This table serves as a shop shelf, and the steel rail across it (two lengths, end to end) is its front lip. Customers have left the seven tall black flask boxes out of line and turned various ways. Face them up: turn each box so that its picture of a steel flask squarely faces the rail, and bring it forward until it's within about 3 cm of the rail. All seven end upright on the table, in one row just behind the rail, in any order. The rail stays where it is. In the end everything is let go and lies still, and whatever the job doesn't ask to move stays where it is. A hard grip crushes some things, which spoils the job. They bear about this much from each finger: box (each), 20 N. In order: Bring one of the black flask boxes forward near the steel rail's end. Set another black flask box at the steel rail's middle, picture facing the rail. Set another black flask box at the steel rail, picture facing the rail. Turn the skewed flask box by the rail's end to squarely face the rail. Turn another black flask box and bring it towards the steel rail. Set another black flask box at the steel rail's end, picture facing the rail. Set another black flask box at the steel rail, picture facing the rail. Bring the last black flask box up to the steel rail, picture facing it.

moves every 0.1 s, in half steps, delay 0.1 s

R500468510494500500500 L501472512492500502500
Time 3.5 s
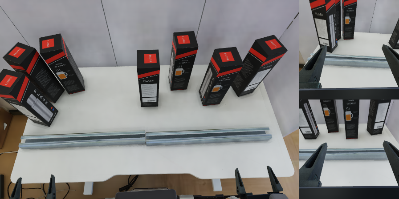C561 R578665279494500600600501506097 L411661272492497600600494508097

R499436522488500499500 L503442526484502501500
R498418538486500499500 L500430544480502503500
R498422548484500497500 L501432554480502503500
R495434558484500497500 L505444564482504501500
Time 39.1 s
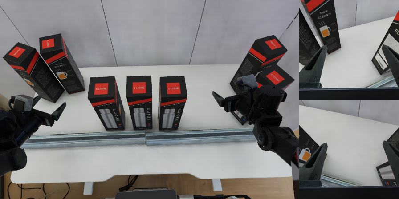C561 R567655346475543587596500528096 L410657338531528591595500468096

R520498495504536500500 L447500529
R518500495504534502500 L446502531500500500500
R518500495504534500500 L447500529500502502500
R520500495504534500500 L447502529
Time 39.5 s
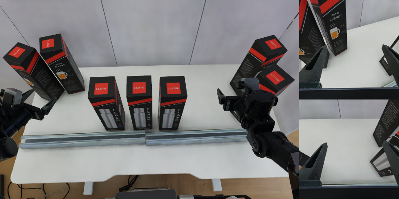C561 R573655345501541591600499500096 L401657344533528590594500465096

R520502495504534500500 L446500531500500500500
R520504495504536498500 L448500532502502498500
R518506497504536498500 L446500531
R518506499504534498500 L446502531
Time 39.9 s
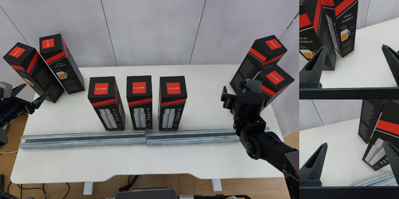C561 R579655344526538589596499472096 L391657350535527589593500463096

R520506499504534498500 L448500532500500502500
R520504499504536498500 L449500530500502500500
R520506499502536498500 L449500530
R520506499502534498500 L446502531502500500500
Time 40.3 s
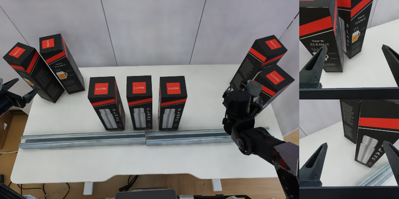C561 R584656343551534579584499446096 L382657355536527589593500462096

R522504499504534496500 L448500532
R520504501504532494500 L453500528
R516506501502528496500 L459500522502500500500
R512506501500522498500 L465500518
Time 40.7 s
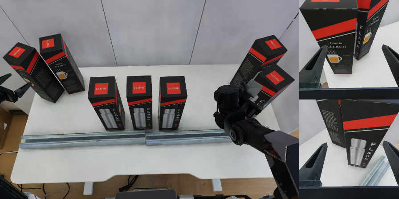C561 R589656342570530565568500427096 L373657361537527589592500462096

R504502502500510498500 L477500511
R504500502500508498500 L482500507
R508500498502512498500 L484498507
R508500500502512498500 L482500509500502500500
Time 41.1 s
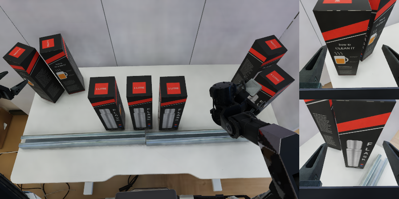C561 R591657342576529558561499421096 L370657364537526589592500462096

R506502500500510498500 L482502509
R506500500500510498500 L482502507
R508500500500510498500 L482500507
R506500500500510498500 L486498505
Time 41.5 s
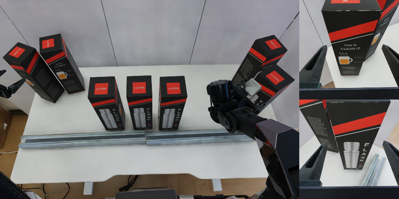C561 R592657342581527552554499416096 L367657365538526589592499460096

R504500500 L490500504
L494500500
L496500500
hold
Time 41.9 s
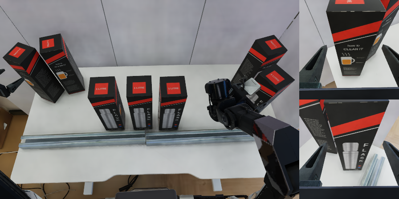C561 R593657342583527550552499414096 L366657366538526589592500461096

L496500498
hold
hold
hold
hold
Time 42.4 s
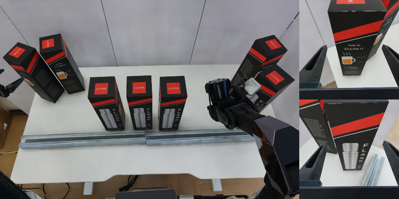C561 R593657342583527549552499414096 L365657366538526589592500461096

R514502507 L511506515
R527504515500498502500 L523510529500500502500
R545506524 L534512548
R551508525 L535508556
R549508522 L530504551
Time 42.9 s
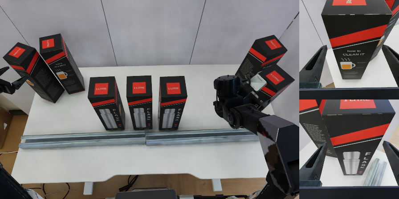C561 R599657346582527550552500415096 L369659372537527589592500461096

R529508513 L518502533
R521506513 L513500527
R519506515 L511500527
R521506515 L515500527
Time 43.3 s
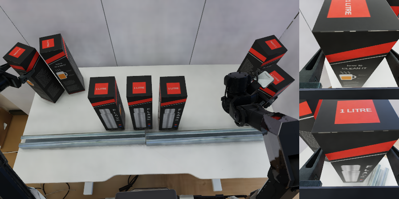C561 R605658349582527550552500414096 L371659378538527589592501461096

R517504511 L515504523
R513504511 L511502521
R511502511 L509502518
R511502511502498500500 L509500516
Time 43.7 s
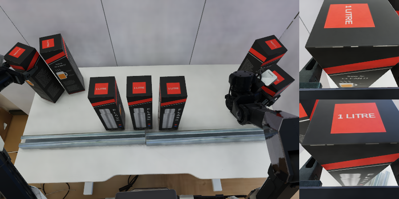C561 R608659351583527549552499414096 L373660382538526589592501461096

R511502511 L511500517
R510502506 L509500514
R504504504 L508502508
L506502504
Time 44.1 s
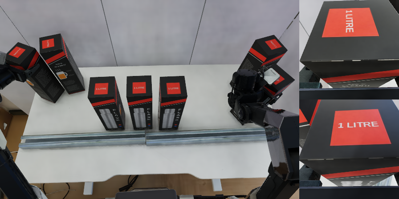C561 R611659353582527550552501414096 L374660385538526589592501460096

L504500502
L504498502
L504498502
L504498502
hold
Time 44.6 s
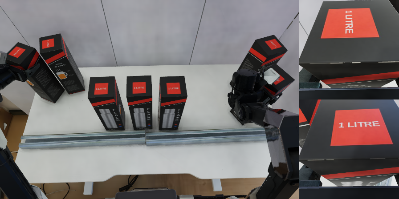C561 R611659353582527550552501415096 L374660385538526589592501460096

hold
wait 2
R500500500498500500494 L500500500500498500494
R500500500500500500494 L500500500500498500494
R500502498500500500488 L502500498500500500488
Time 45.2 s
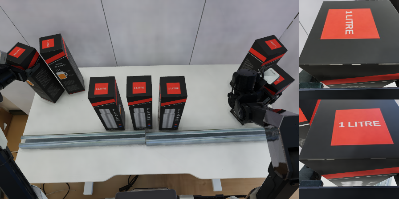C561 R611659353582527550552500415092 L374660385537527589592501461093

R500500498500500500488 L500500500502500500488
R500500500500500500488 L500500500500500500488
R500500500500500500494 L500500500500500500488
R500500500500500500494 L500500498500500500494
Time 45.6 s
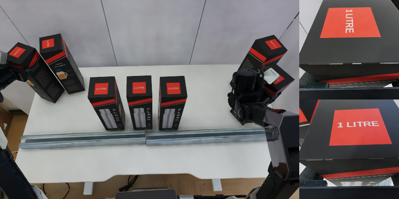C561 R611659353582527550552500415087 L374660385537526589592501461084

R500500500500500500494 L500500500500500500494
R500472500500500500504 L500472500500500500494
R500444500 L500444500500500500504
R502452498 L500448500
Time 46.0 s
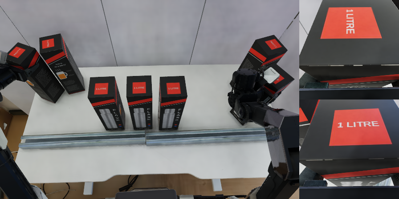C561 R610659353582529550553498415087 L374660385537529588592498462084

R502460500508502498500 L500454502510500504500
R502470500510502498500 L500462502510500504500
R502474500508502498500 L500464500510502504500
R502474500510502498500 L502464500510502504500
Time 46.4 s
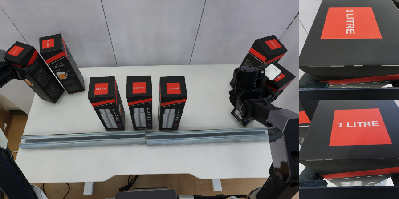C561 R610656353581530550554496416087 L374659385537530588592497462084

R502474500510502500500 L500464502510502504500
R502478498508502500500 L500468500508500504500
R502486498 L500478500506500502500
R500494500 L500488500
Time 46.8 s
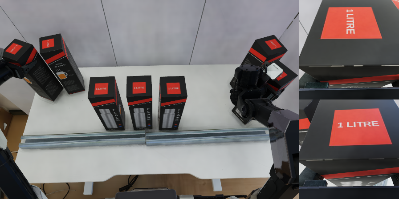C561 R610654353582528550553498415087 L374655385537528589592500462084

hold
hold
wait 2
R482500499500488500500 L494500490500484500500
R464500498500476500500 L491500482500468500500
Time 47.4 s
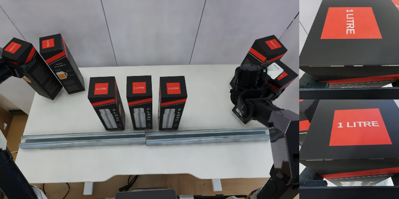C561 R610653353581528551554499416087 L374654385535527590593500464084

R452500496498470500500 L497494474500462500500
R450500496498470498500 L503486472502462500500
R452500496500472498500 L505488472502464502500
R452502496500472500500 L503492472502464502500
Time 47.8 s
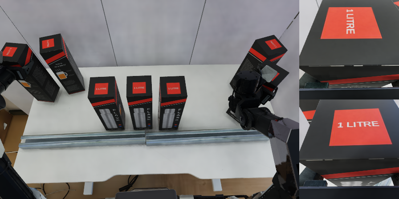C561 R601653353570527566569498427087 L371654381509528596600499491084

R452502496500470500500 L503494472502462502500
R452502496500470500500 L505494472502462502500
R452500496500470500500 L505492472502464502500
R452502496500470500500 L505492472502464500500
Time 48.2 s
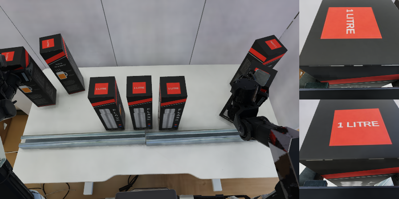C561 R592653352555528579582499443087 L370654375481529594598500520084

R452502494500470500500 L505494472502462500500
R450502494500470500500 L507494474502462502500
R452502494500472500500 L507496474502464502500
R452502494502470500500 L507498474502464502500
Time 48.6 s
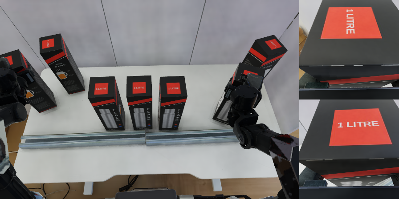C561 R583654352538528588592499461087 L370655369455529584588501547084

R452504492502470500500 L505500472502462502500
R452506490500470500500 L507502472502462500500
R451506488500470500500 L509504472500462500500
R451504486502470500500 L507506474500462502500
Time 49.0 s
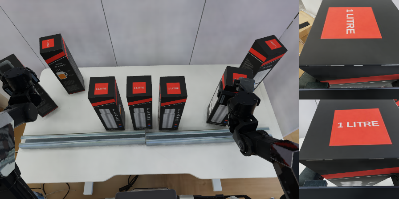C561 R574655350519529594598499480087 L370655363433528568571501570084

R455506484502472500500 L507506478500466502500
R463506486502478500500 L505512482498472500500
R469506488502482500500 L505510484498476500500
R480502493502488500500 L502506492498486502500
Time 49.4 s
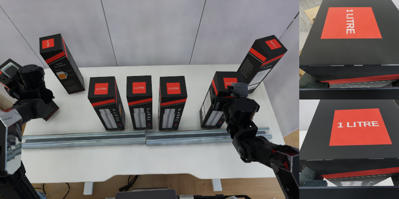C561 R566657347504529596600500496087 L371656358419528551553501585084

R484500493502490500500 L502504496498492502500
R482498493502488498500 L500504492498490502500
R484498495502490500500 L500504494498492502500
R490504498 L500510498
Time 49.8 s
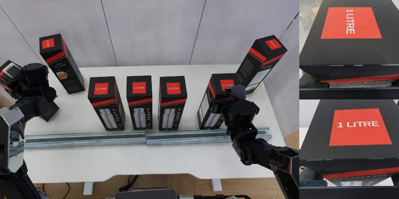C561 R563657346498529596600499502087 L371656357416528546548501588084

R494508500 L498516498
R494516500 L498520496
R494520500 L498522496
R494516500 L498518496
